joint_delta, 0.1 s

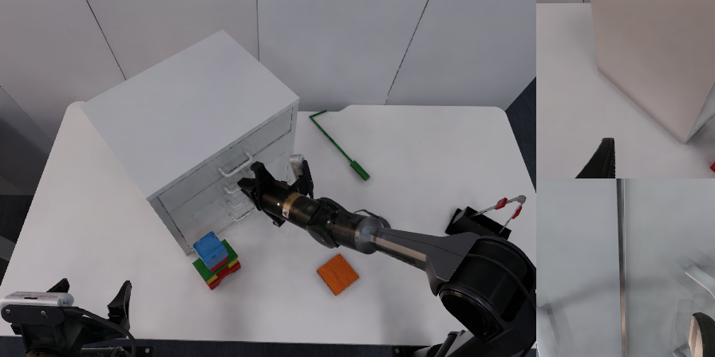R joints 45 103 -55 -7 -17 97, 345 56 215, 58 70 -43, -34 -27 -90, 6. L joints 1 1 -28 -4 62 3, 113 294 293, 86 -4 -51, -4 -100 1, 99. Camera -11 6 892, 48 0 -88, -1 -100 -1

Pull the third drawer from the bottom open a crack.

R501496505500495503494
